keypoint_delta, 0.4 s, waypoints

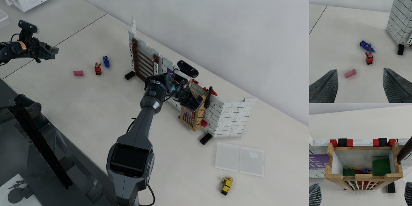R 111 770 625, 47 76 44, 68 0 -73, 99. L -407 720 818, 39 58 72, 88 0 -48, 55. Camera 1010, -1 79 61, 100 1 0

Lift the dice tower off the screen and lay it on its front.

R519533518498499503504499495 L500500500503500498495500502
